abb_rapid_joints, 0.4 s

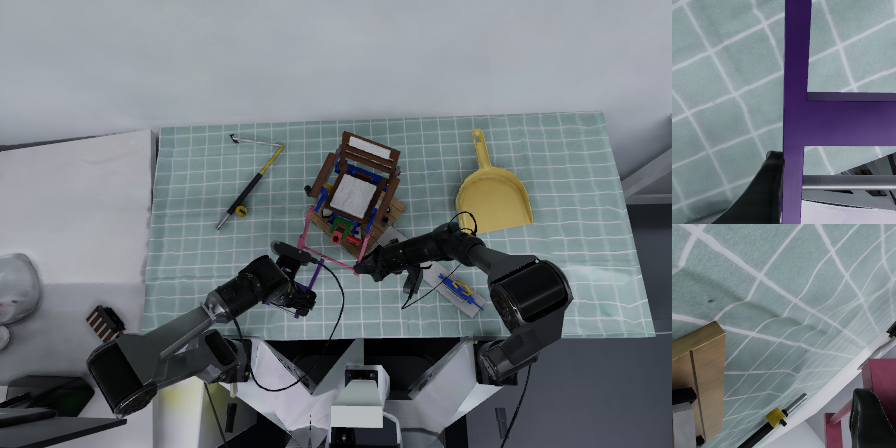R joints 26 101 -39 85 52 88, 199 -6 93, -10 82 -56, -71 34 62, 14. L joints -49 72 -45 0 68 -26, 126 156 137, 0 1 -100, -41 -91 -1, 80. Camera 0 -11 1062, 30 6 -95, 1 -100 -6
T_ROB_R: MoveAbsJ [26.1,101.0,-39.3,85.1,51.7,88.0], vmax, fine, tool0;
T_ROB_R: g_MoveTo 13.8;
T_ROB_L: MoveAbsJ [-49.1,71.6,-45.0,0.1,67.8,-26.2], vmax, fine, tool0;
T_ROB_L: g_MoveTo 79.5;

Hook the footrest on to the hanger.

T_ROB_R: MoveAbsJ [25.8,101.7,-40.4,83.9,52.0,86.5], vmax, fine, tool0;
T_ROB_R: g_MoveTo 0.0;
T_ROB_L: g_MoveTo 39.2;
